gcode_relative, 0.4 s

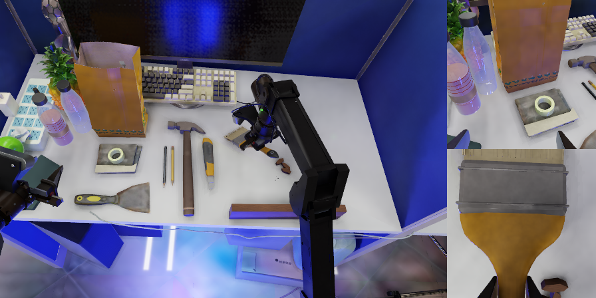R 467 -227 70, 2 -1 -100, 58 -81 2, 20. L 335 299 201, 88 -33 -34, -35 -94 0, 61. Camera 0 -5 846, 50 -12 -86, -7 -99 10

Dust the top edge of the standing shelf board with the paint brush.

T1 G91 G1 X-2.5 Y-40.5 Z5.3 A-2.4 B3.1 C16.8 S0.0
T2 G91 G1 X0.0 Y0.0 Z0.0 A0.0 B0.0 C0.0 S61.0
